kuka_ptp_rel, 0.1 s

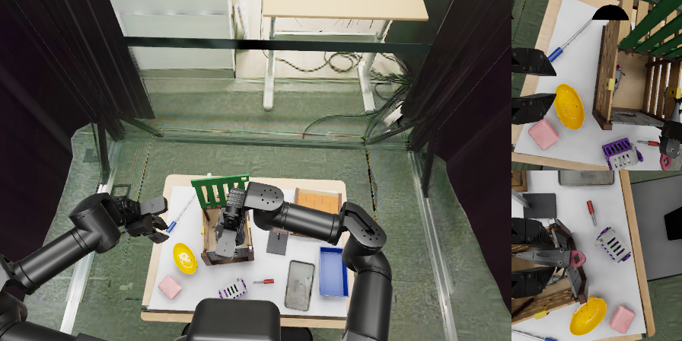R joints -74 -22 85 -96 10 -4 91, 365 52 217, -9 5 -99, 17 98 4, 30. L joints -82 79 -90 -122 30 52 -53, 387 287 203, 7 -25 -97, -97 -26 0, 27. Camera 65 -44 1292, 47 2 -88, 4 -100 0

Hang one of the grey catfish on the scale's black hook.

R: PTP_REL {A1 -0.30, A2 -2.23, A3 0.27, A4 -3.00, A5 -2.64, A6 3.83, A7 -1.76}
R: GRIP(0.0)
L: GRIP(26.0)
